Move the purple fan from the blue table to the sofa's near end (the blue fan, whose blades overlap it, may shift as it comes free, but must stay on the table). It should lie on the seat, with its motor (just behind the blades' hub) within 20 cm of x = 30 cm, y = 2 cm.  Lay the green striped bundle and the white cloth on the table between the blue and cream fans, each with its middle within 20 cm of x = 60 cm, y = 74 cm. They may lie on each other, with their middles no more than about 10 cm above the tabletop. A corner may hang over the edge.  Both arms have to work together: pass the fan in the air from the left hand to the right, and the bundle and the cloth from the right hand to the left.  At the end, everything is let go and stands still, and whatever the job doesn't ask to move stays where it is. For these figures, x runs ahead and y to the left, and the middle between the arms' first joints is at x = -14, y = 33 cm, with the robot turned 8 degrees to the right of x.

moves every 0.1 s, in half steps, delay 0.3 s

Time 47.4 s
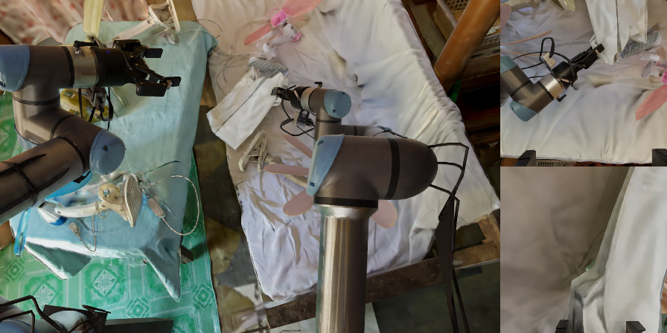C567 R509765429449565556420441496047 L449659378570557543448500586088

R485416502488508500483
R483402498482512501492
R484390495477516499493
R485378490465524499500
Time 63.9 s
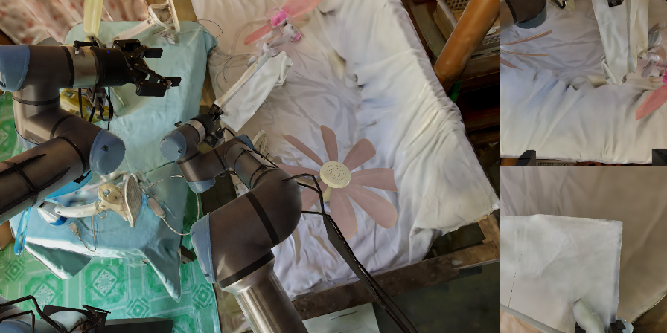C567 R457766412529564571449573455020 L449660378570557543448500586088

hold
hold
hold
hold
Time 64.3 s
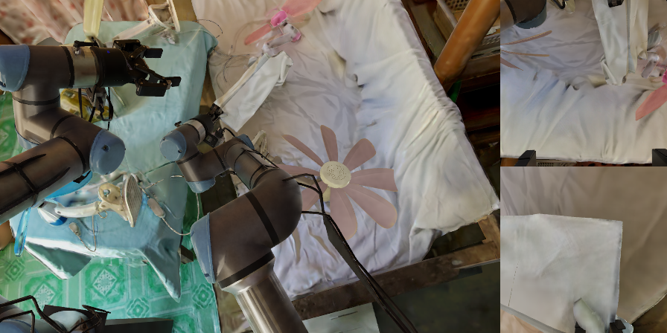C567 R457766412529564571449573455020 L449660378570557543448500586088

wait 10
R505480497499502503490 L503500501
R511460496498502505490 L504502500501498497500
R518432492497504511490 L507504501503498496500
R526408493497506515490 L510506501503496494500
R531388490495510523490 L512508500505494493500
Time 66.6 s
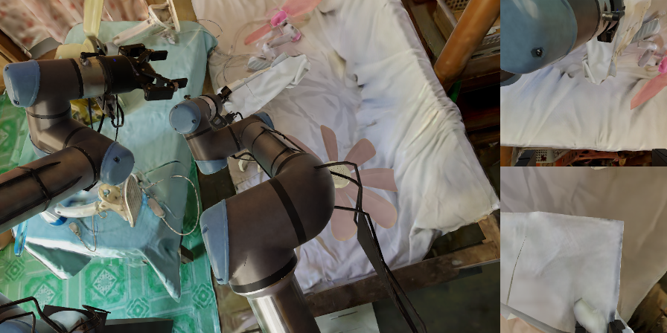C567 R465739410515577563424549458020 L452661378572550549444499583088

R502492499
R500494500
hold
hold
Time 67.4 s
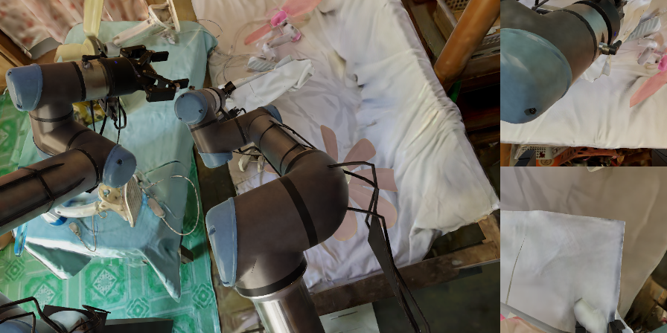C567 R465737409513578561422546458020 L452661378572549549444499583088

hold
hold
hold
hold
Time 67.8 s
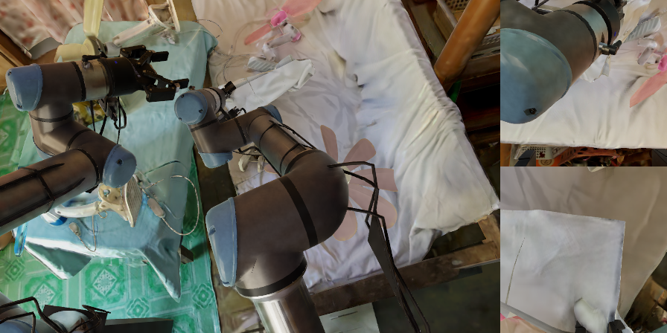C567 R465737409513578562422546458020 L452661378572549549444500583088

hold
hold
hold
hold
hold
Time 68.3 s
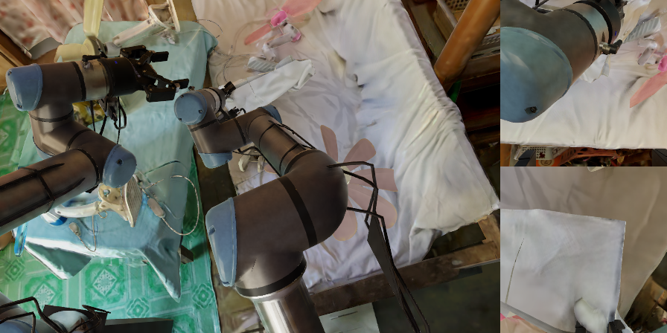C567 R465737409513578562422546458020 L452661378572549549444500583088

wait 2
R523498504499502503490
R543496508500502504490
R578482514496506514490
R605464520495510523490
R602430515489518543490
R590398510484524562490
R573370503480530575490
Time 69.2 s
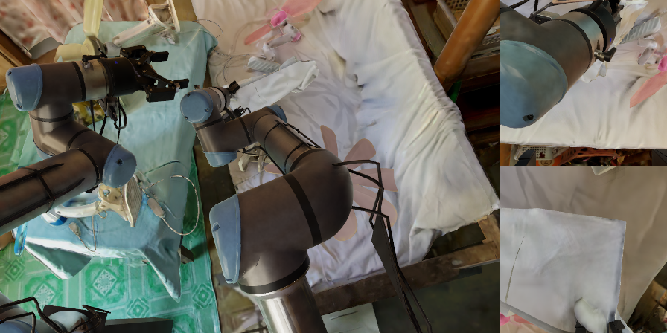C567 R473735411510579560419542459020 L452661378572549549444499583088

R560352497477532583490
R552342494476534589490
R548336492474536590490
R546334493475536591490 L507502501504498498500
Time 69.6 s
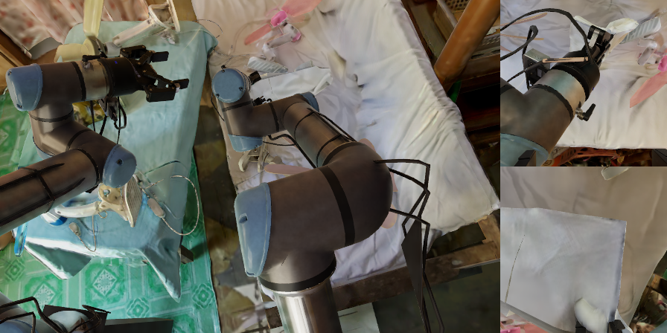C567 R483722412493584554406514467020 L452661378572549549444499583088

R546334493475536591490 L512506500506496494500
R542334493475536591490 L521512500510490490500
R539336492473536592490 L528520501512488484500
R534340491473536592490 L537526500516484480500
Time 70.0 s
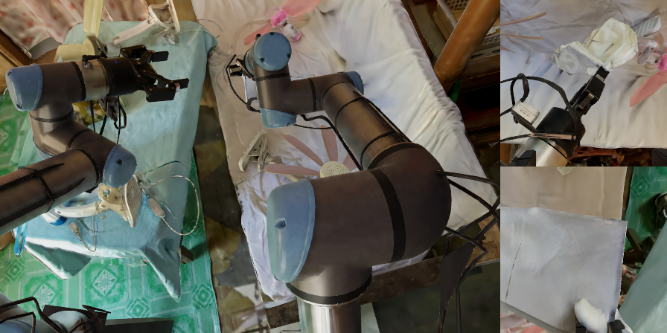C567 R488702411469582548405474482019 L453661378572548550443499582088

R531342490473536592490 L544530501520480475500
R526346490473536592490 L548532501523478471500
R522348490475536591490 L552532499523476471500
R518358492478534588490 L547530499521478472500
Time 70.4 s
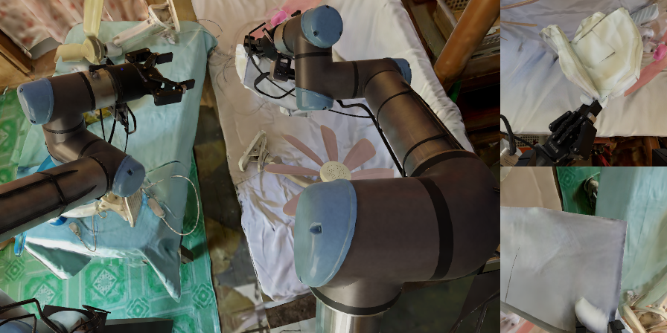C567 R492683411446570547421439501019 L457663379572538558438498579088

R516368491479532582490 L542526497520480473500
R513392491482524567490 L533522498515484478500
R510414492486520553490 L526518497512488484500
R508442493490512535490 L517514498508492489500
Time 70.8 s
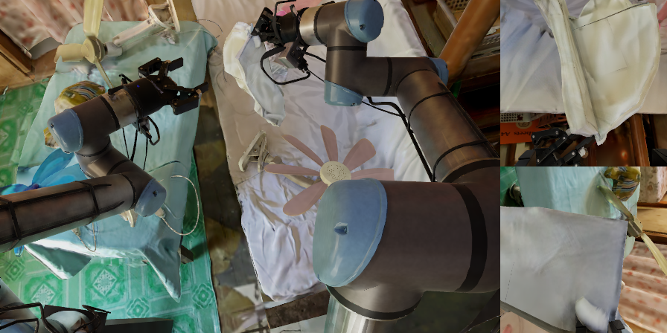C567 R494668410432554550446417516019 L462666379570526566432498573088

R504464495494508522490 L511512499503496494500
R503480496497504511490 L506508499
R501490497 L503508501
R501494497 L502506499
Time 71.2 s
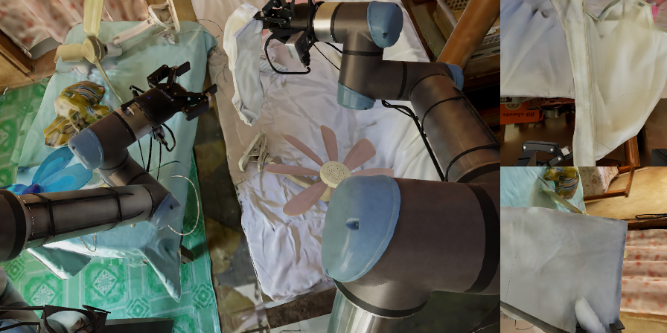C567 R495658409426542552467409525019 L465668378568517571428499570088

L500504500
hold
hold
hold
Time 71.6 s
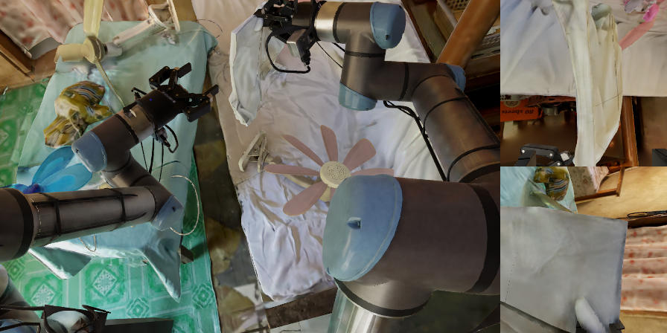C567 R495657409425541553468409526019 L465668378568517571428499569088

hold
hold
hold
L514504513
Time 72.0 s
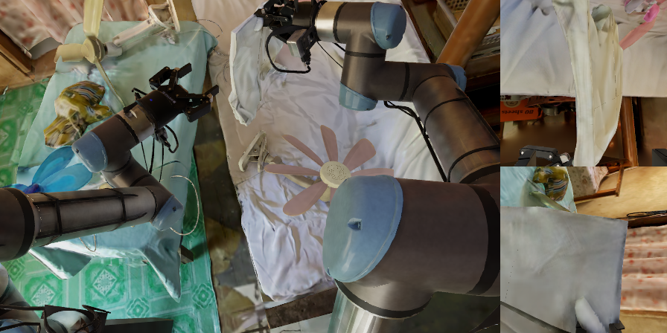C567 R495657409425541553468409525019 L465668378568517571428500569088

L530508525
L554512548
L575516566
L585518576
L589520583
L587520582
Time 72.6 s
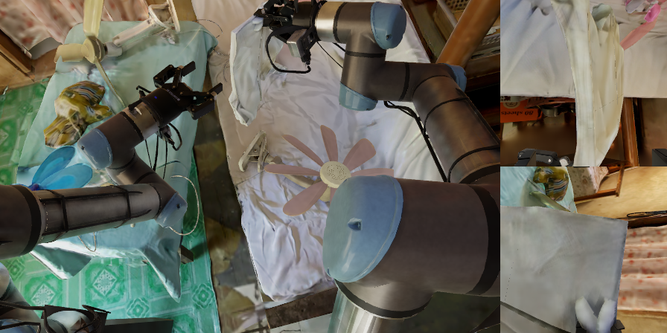C567 R495657409425541553468409525019 L471670383568517571428500569088

L581520581
L571518571
L562514562
L545510544500500500460
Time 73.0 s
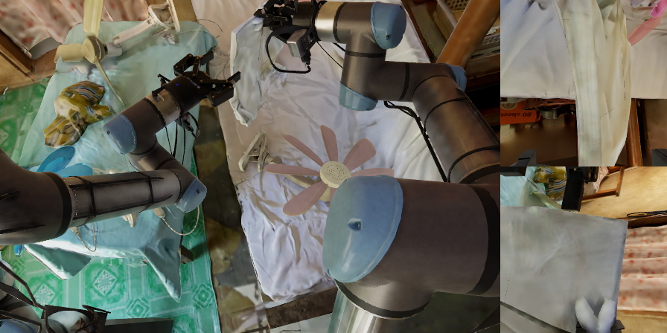C567 R495657409425541553468409525019 L481672393568517571428500569088

L530506529500500500460
L516504516500500500460
L509502509
L505500504502500499460
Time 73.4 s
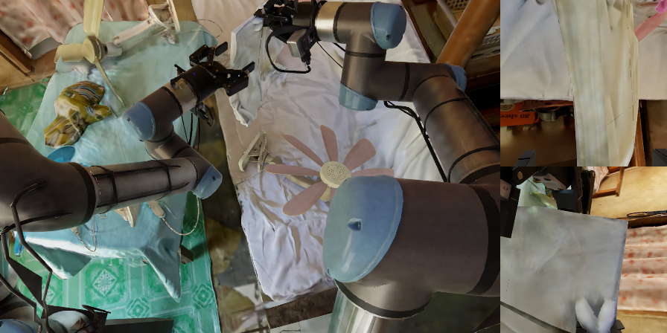C567 R495657409425541553468409525019 L487674399568517571428500569082

L504500503502500499460
L501498502502500499460
L500498500500500500460
L498498501500498500462
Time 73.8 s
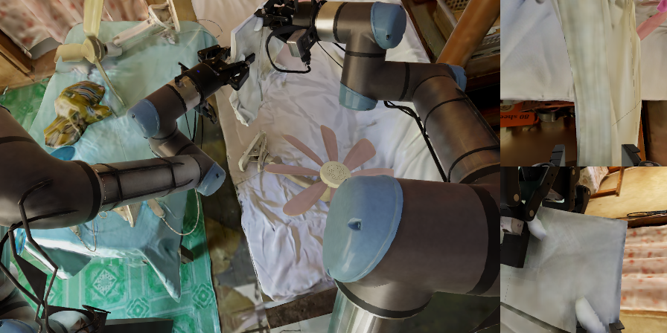C567 R495657409425541553468409525019 L488674400568517571428500569047

R500502500500500500483 L498498501500500500475
R500502500500500500488 L499498498500500500483
R500502500500500500490 L499498498500500500483
R500502500500500500490 L499498498500500500483
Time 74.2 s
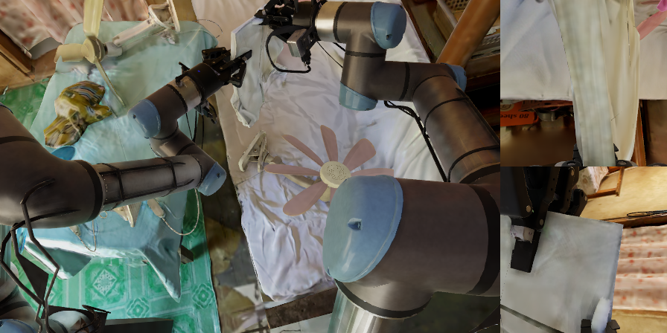C567 R495657409425541553468409525010 L488674400568517571428500569017

R500502500500500500490
hold
hold
hold
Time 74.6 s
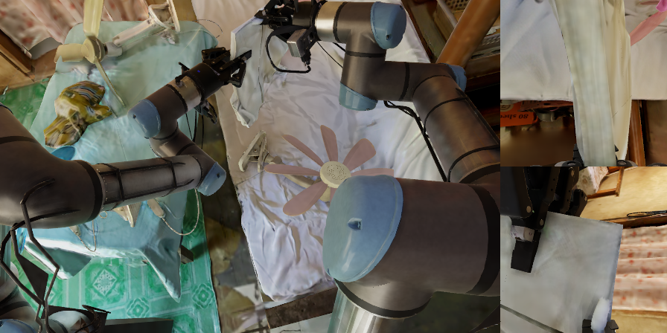C567 R495657409425540553468409525010 L488674400568517571428500569017

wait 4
R500502500498500501540
R502502499498500501540
R514494492498500501540
R527486483500500500540
R551472465500498500540 L490500503492500507490
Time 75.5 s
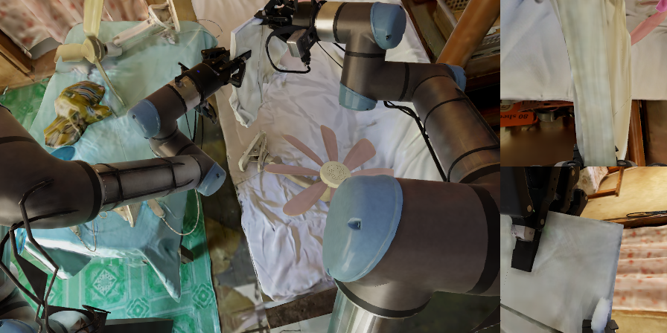C567 R495657409425540553468409525017 L488674400568517571428499569017

R573456451500496500540 L480500504486500512490
R591446441500488500537 L456500508468500525490
R604442436500480500537 L435500511456500536490
R609440437500468500525 L414500511441500546490
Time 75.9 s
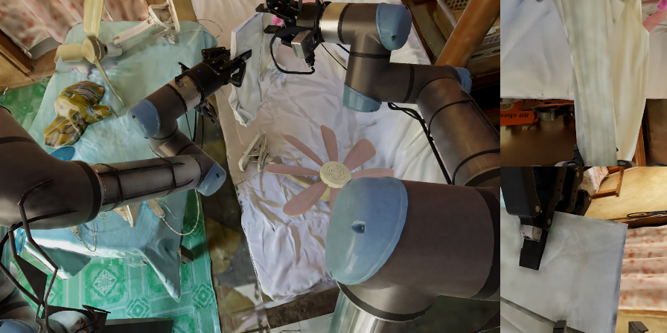C567 R499656407425541552468409526050 L488673400568518571428500569017

R611440441501460502510 L399498512431500554490
R596448450501462502500 L389498511424500558490
R581450460504466503500 L382494510421500560490
R555462472504478503500 L379492508420498562490
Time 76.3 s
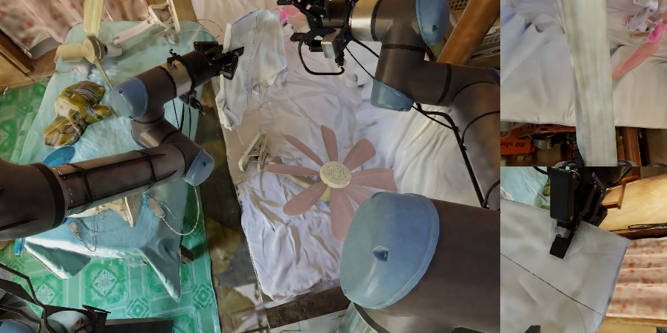C567 R512650399421542544465409523087 L480673402564542565428502569017

R533472482503486501500 L375490505418498563490
R519480489501494502500 L372488504418498563490
R509486495 L368486504417498564490
R505490497 L354488508423492568490
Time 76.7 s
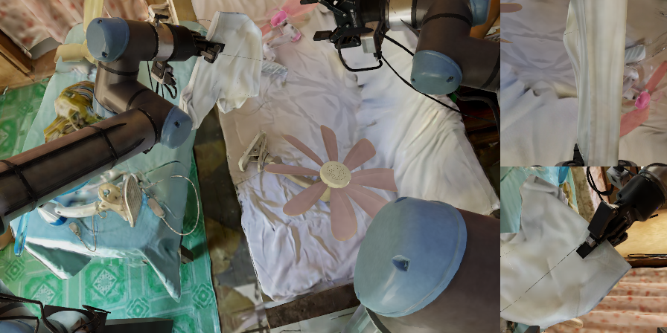C567 R521646395415541534463409518087 L468673404549574546427506568017

R502490499 L340494508427488570490
R502492499 L323498511441480571490
R500494500 L315502513456474570490
L310508516473466567490
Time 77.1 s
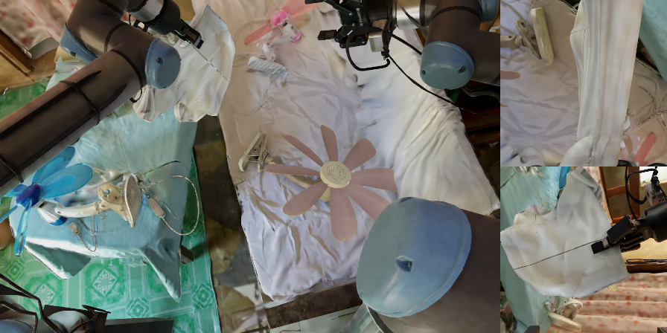C567 R522645394415541533463409518087 L453671406526594520424507564017

L306514518488462566490
L304518521502460565490
L302522522512458564490
L300522523518458566490
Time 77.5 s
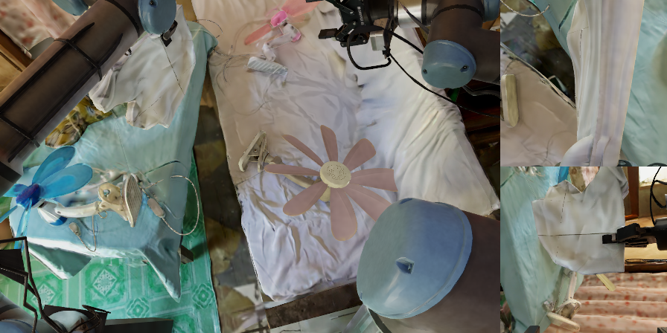C567 R522644394415540533464409518087 L428671408493600505416491553017

L299524521521456564490
L298520522522456565490
L299520521524456564490
L304520521523458563490
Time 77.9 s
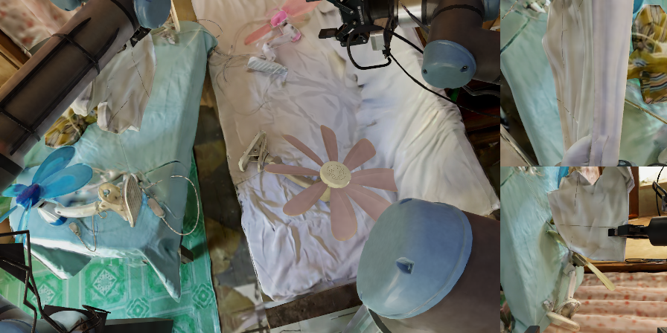C567 R522644394415540533464409517087 L404674411466594507413465536017

L310522520522460561490
L342520516519468551490
L370516512514474542490
L413514507508482527490
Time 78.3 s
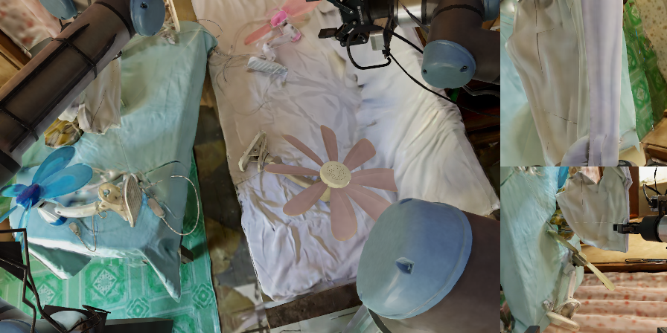C567 R522644394415540533463409517087 L384675413444583508419444518017

L445510503505488518490
L469510501501494511490
L484508500500496504490
L491506500
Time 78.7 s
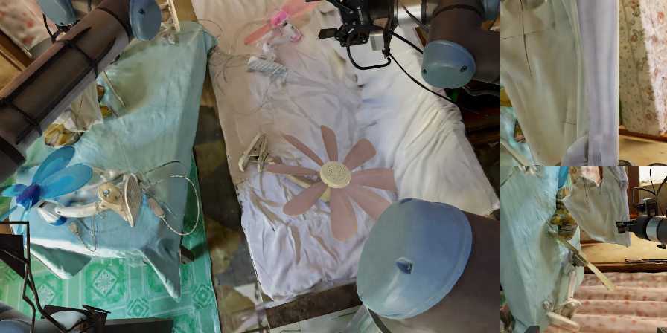C567 R522644394415540533463409517087 L370676415431572506428431507017

L493506499
L496504500
L497504499
hold
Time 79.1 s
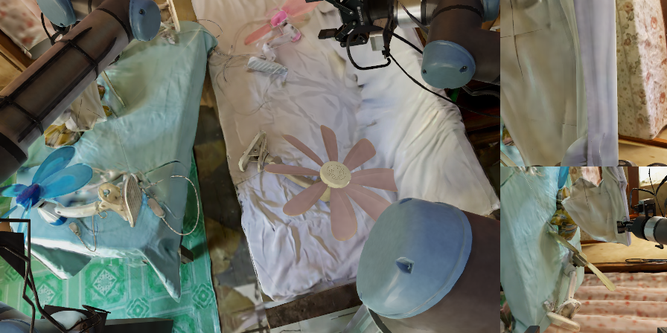C567 R522644394415540533463409518087 L368677415430571505429429505017

hold
hold
hold
hold
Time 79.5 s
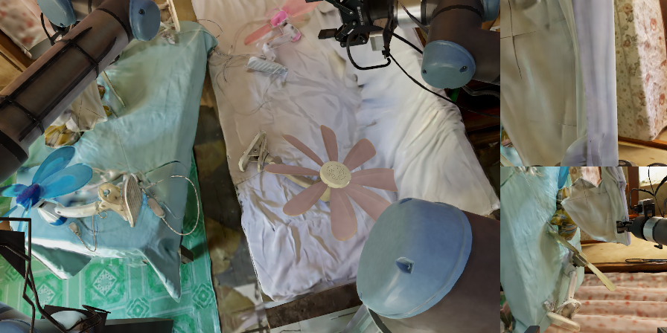C567 R522644394415540533463409518087 L368678415430571505429429505017

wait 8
L480504502
L458510503
L423520506
L394530506
L401558507499500503490
L414582506
L467598502500502504490
L511608499
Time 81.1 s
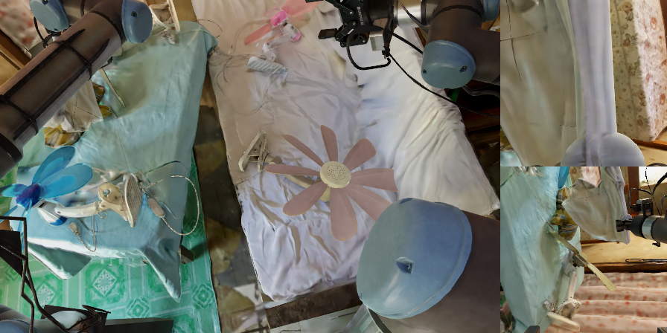C567 R522644394415540533463409518087 L359680415430571505429430505017

L562596496498502505490
L599580493497502506490
L625566491496504505490
L638560490496504505490
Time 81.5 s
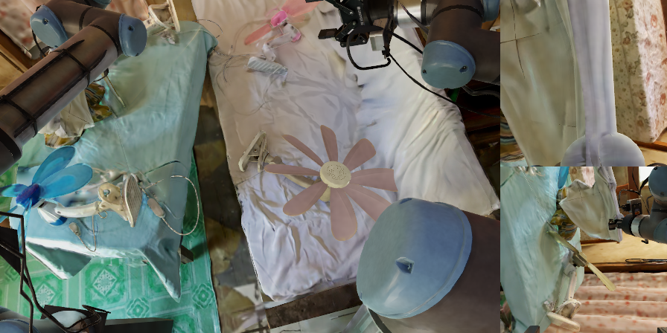C567 R522644394415540533463409518087 L355691416429570506430429506017

L646562491496504505490
L647570490496504505490
L643584490496504505490
L638596490497504506490
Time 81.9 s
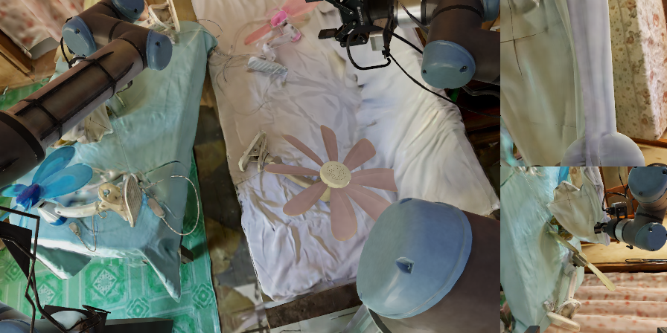C567 R522644394415540533463409518087 L371699415427569506432427508017

L629612490497504506490
L620622491497502506490
L603630491497502506490
L587634493495502507490
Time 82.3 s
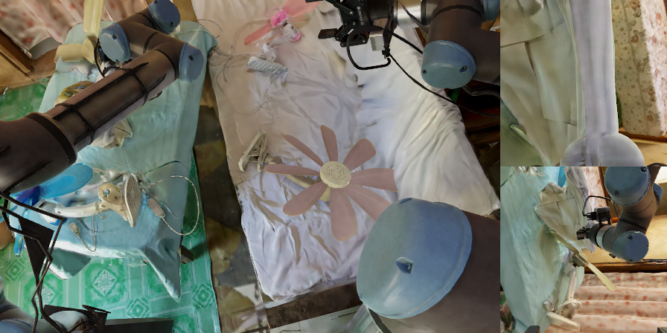C567 R522644394415540533463409518087 L388709414426567506434426510017

L568620495497502506490
L551604497496502505490
L533574498
L520548498
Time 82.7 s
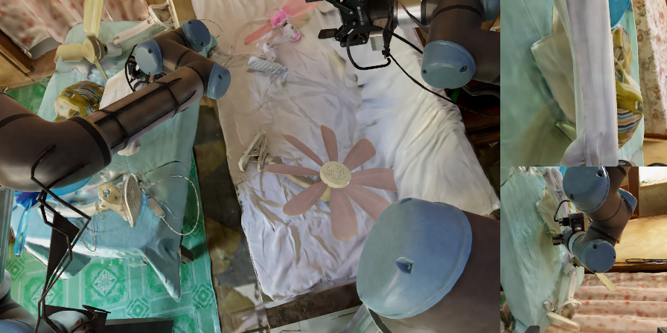C567 R522644394415540533463409518087 L400724413424565506436424512017

L509528500
L504516500
L503508501
L500506500
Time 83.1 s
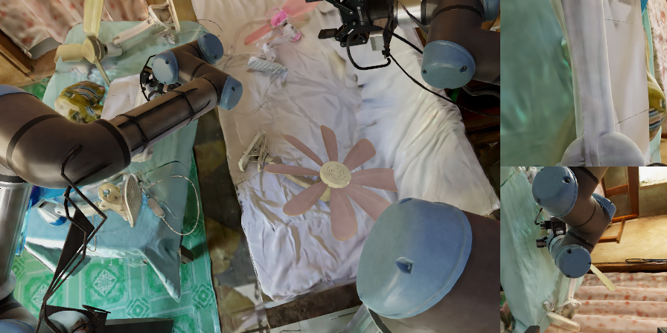C567 R522644394415540533463409518087 L404732412424564505437424514017

hold
hold
hold
hold
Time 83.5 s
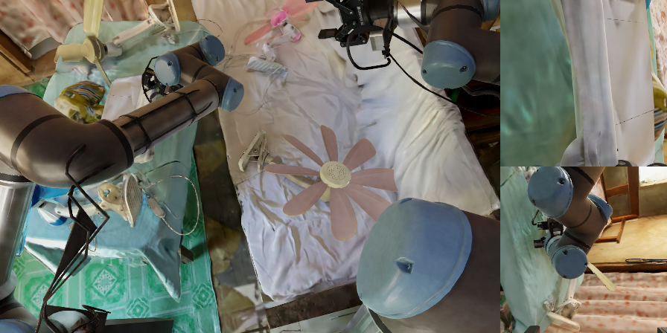C567 R522644394415540533463409518087 L404734412424564505437424514017

hold
L504510500
L509524500
L515542498
L522556499
L524558498
L524556498
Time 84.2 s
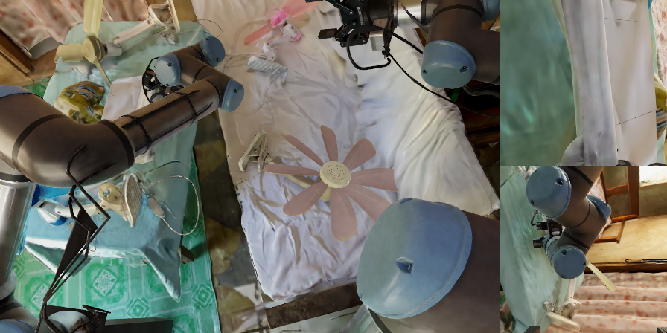C567 R522644394415540533463409518087 L404735412424564505437424514017

L518546499500502500540
L512536500500502500540
L507528501500500500540
L504522500500500500540
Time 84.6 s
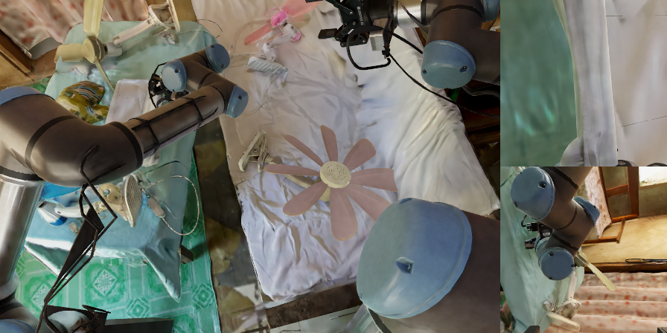C567 R522644394415540533463409518087 L407742412424564505437424514017

L518510499500500491536
L536498499501498481521
L557488496501498468506
L575476495501496456500
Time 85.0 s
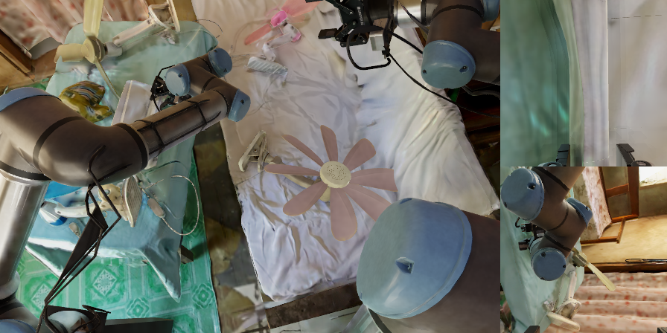C567 R522644394415540533463409518087 L408745412424564505437424514054

L584446495503496455506
L587420496502494458505
L579374495504494470516
L571336495505494484516
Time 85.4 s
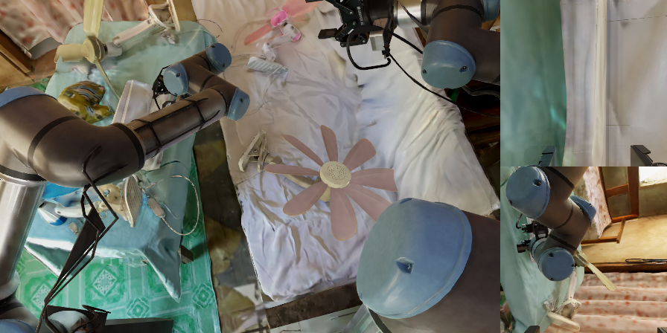C567 R522644394415540533463409518087 L416743411435576504425435512060

L562316496505494493521
L553310496506494499519
L542336497505494502515
L533364498504496503512
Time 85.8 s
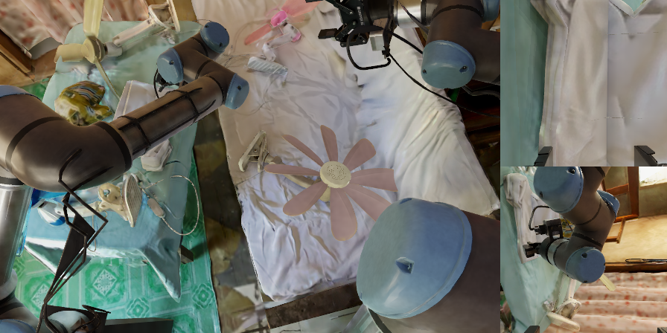C567 R522644394415540533463409518087 L424729411442581504419442510073

L521408497503498501505
L513440499
L509466500
L504480500
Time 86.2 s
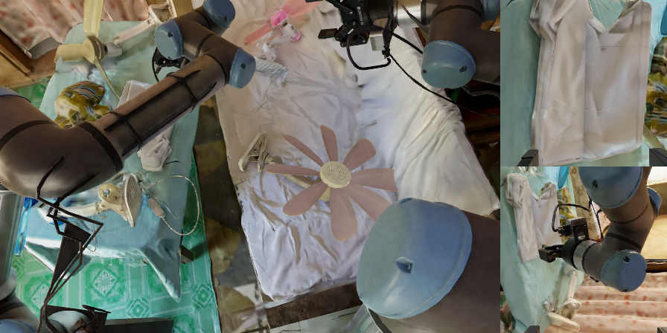C567 R522644394415540533463409518087 L429711411441581504419441507087

L503488501
L503492501
L503494501
hold
